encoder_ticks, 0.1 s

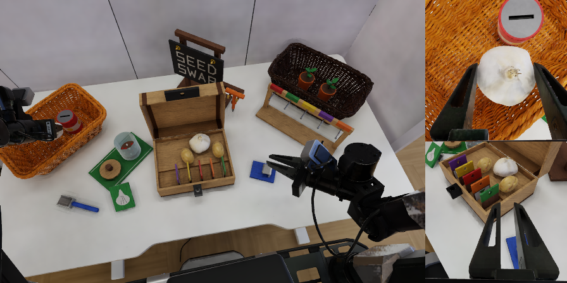R joints 12 91 -5 -63 36 -13, 262 -179 183, 62 72 -31, 76 -65 0, 16. L joints 10 128 -88 18 -7 11, 498 388 116, 56 -4 -83, -8 -100 0, 57. Camera 45 7 757, 46 -9 -89, -18 -98 0
2184,3078,1993,1336,2461,1898,16,2164,3508,1042,2247,1963,2176,57

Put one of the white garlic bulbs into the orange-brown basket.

2184,3078,1993,1336,2461,1898,15,2190,3556,975,2282,1947,2203,17
